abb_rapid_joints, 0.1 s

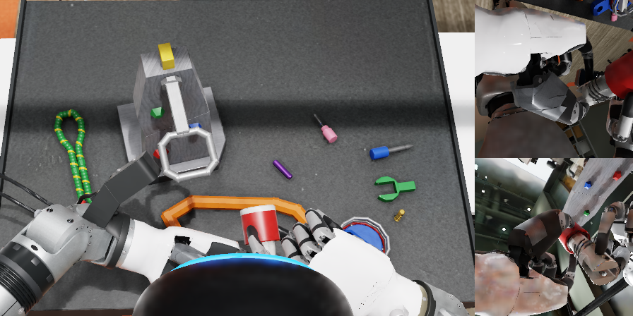R joints -4 -54 41 -6 -89 13 -71, 229 -35 181, 67 69 -28, -29 58 76, 37, tips 5 75 184, -5 128 180, -14 82 116, -32 84 115, -51 89 116. L joints -38 44 -47 9 -61 43 -52, 172 -38 164, -45 -79 42, -26 57 78, 28, tips -3 -76 183, -12 -122 179, -21 -81 116, -38 -83 114, -56 -87 113. Camera 2 17 861, 42 -3 -91, -1 -100 3
T_ROB_R: MoveAbsJ [-3.9,-54.5,41.3,-6.2,-89.0,12.6,-70.8], vmax, fine, tool0;
T_ROB_R: g_MoveTo 36.6;
T_ROB_R: Set_thumb [5.2,74.6,183.6];
T_ROB_R: Set_index [-5.2,128.3,180.4];
T_ROB_R: Set_middle [-14.5,81.6,115.9];
T_ROB_R: Set_ring [-32.0,83.7,114.9];
T_ROB_R: Set_little [-50.6,88.6,116.1];
T_ROB_L: MoveAbsJ [-38.4,43.6,-46.8,9.1,-61.2,42.8,-51.6], vmax, fine, tool0;
T_ROB_L: g_MoveTo 27.6;
T_ROB_L: Set_thumb [-2.8,-76.2,183.1];
T_ROB_L: Set_index [-12.2,-122.0,178.9];
T_ROB_L: Set_middle [-20.9,-81.1,115.9];
T_ROB_L: Set_ring [-37.7,-82.6,113.7];
T_ROB_L: Set_little [-55.7,-87.2,112.7];

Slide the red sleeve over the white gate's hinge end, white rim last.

T_ROB_R: MoveAbsJ [-2.6,-54.9,41.4,-6.7,-89.6,13.4,-71.1], vmax, fine, tool0;
T_ROB_R: g_MoveTo 0.0;
T_ROB_R: Set_thumb [5.2,74.0,183.8];
T_ROB_R: Set_index [-5.2,128.0,180.3];
T_ROB_R: Set_middle [-14.4,81.7,115.7];
T_ROB_L: g_MoveTo 0.0;
T_ROB_L: Set_thumb [-2.7,-75.5,183.3];
T_ROB_L: Set_index [-12.2,-121.8,178.9];
